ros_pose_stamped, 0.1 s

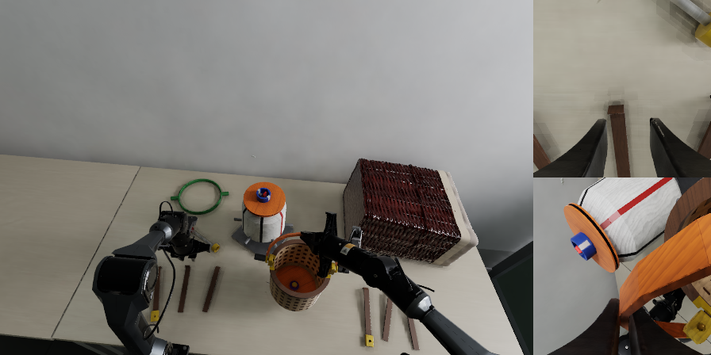R 280 -67 290, 58 64 -50, -69 6 -73, 5. L 296 294 73, 2 -1 -100, 2 -100 1, 30. Camera -111 36 962, 66 2 -75, 6 -100 3
right_pose: {position: {x: 0.2796, y: -0.0665, z: 0.2897}, orientation: {x: -0.685, y: 0.529, z: -0.039, w: 0.500}}
right_gripper: {position: 0.0054}
left_pose: {position: {x: 0.2957, y: 0.2943, z: 0.0727}, orientation: {x: 1.000, y: 0.011, z: 0.009, w: 0.006}}
left_gripper: {position: 0.0298}

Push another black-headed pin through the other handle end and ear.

right_pose: {position: {x: 0.2965, y: -0.1034, z: 0.3460}, orientation: {x: -0.666, y: 0.529, z: -0.065, w: 0.522}}
right_gripper: {position: 0.0000}
left_pose: {position: {x: 0.2889, y: 0.3053, z: 0.0672}, orientation: {x: 0.999, y: 0.043, z: -0.003, w: 0.000}}
left_gripper: {position: 0.0304}
